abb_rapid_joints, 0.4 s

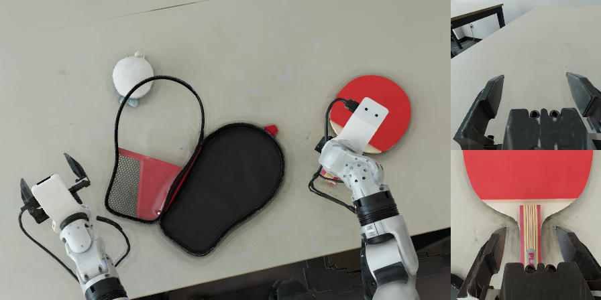R joints -43 -31 10 33 92 36 -74, 361 -262 18, 32 -37 -87, -76 -66 1, 66. L joints -35 17 17 49 -9 -8 4, 440 298 55, 92 35 -15, 35 -93 2, 84. Camera 79 44 949, 34 -8 -94, -23 -97 0
T_ROB_R: MoveAbsJ [-43.2,-30.6,9.9,32.5,91.6,35.6,-73.7], vmax, fine, tool0;
T_ROB_R: g_MoveTo 65.7;
T_ROB_L: MoveAbsJ [-34.8,16.7,17.2,49.4,-8.6,-8.0,4.2], vmax, fine, tool0;
T_ROB_L: g_MoveTo 84.0;

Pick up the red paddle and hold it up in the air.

T_ROB_R: MoveAbsJ [-43.5,-30.3,10.2,33.3,91.3,35.6,-72.9], vmax, fine, tool0;
T_ROB_R: g_MoveTo 9.4;
